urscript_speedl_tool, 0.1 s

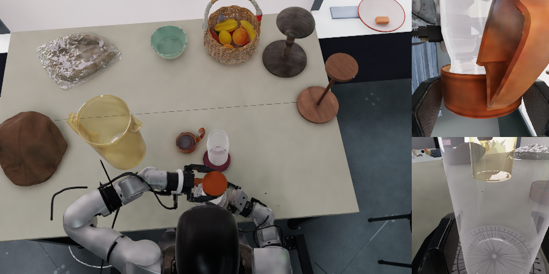R 6 1015 217, -89 0 46, 46 1 89, 64. L 9 896 211, 94 34 0, 1 -1 100, 67. Camera 1077, -1 93 36, 100 1 0

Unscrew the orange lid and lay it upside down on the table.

speedl(in_tool([-0.007, 0.008, -0.001, -0.77, -0.03, -0.01]), a=5) # right
rq_move(183) # right
speedl(in_tool([0.000, -0.001, 0.000, -0.65, -0.03, -0.24]), a=5) # left
rq_move(172) # left
